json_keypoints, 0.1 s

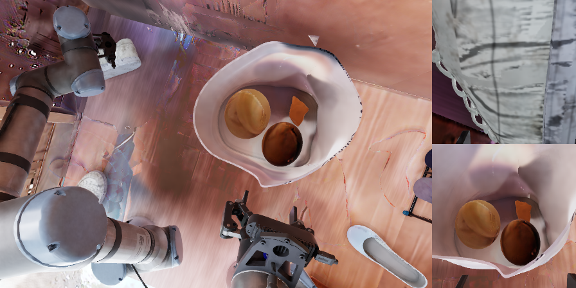R 376 -122 416, 47 1 -88, 1 -100 0, 87. L 523 548 76, -24 43 -87, -84 -54 -3, 87. Camera 480 -43 899, -7 10 -99, 31 -94 -12
{"right": {"points": [319.1, -123.5, 521.5, 375.0, -68.8, 415.9, 376.4, -176.1, 415.6]}, "left": {"points": [551.9, 496.4, 180.7, 477.8, 519.7, 74.7, 568.4, 577.2, 78.3]}}

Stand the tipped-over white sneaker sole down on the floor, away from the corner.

{"left": {"points": [548.6, 500.6, 172.3, 474.5, 523.9, 66.5, 564.4, 581.1, 69.8]}}
